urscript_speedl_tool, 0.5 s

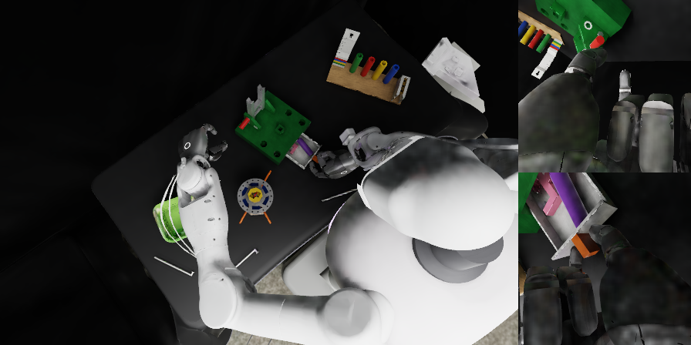R 183 1181 285, -62 62 48, 61 0 79, 25, tips -43 -79 195, -40 -112 195, -22 -78 94, -2 -80 88, 17 -86 79. L -134 1061 323, 37 86 34, -67 0 74, 30, tips -52 77 191, -51 117 191, -27 82 91, -7 83 86, 12 89 76. Camera 1208, -1 98 20, 100 1 0

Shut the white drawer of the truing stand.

speedl(in_tool([0.026, -0.001, 0.032, 0.00, 0.00, 0.00]), a=5) # right
rq_move(178) # right
set_thumb([0.000, 0.000, 0.000]) # right
set_index([0.000, 0.000, 0.000]) # right
set_middle([0.000, 0.000, 0.000]) # right
set_ring([0.000, 0.000, 0.000]) # right
set_little([0.000, 0.000, 0.000]) # right
speedl(in_tool([0.000, 0.000, 0.000, 0.00, 0.00, 0.00]), a=5) # left
rq_move(175) # left
set_thumb([0.000, 0.000, 0.000]) # left
set_index([0.000, 0.000, 0.000]) # left
set_middle([0.000, 0.000, 0.000]) # left
set_ring([0.000, 0.000, 0.000]) # left
set_little([0.000, 0.000, 0.000]) # left
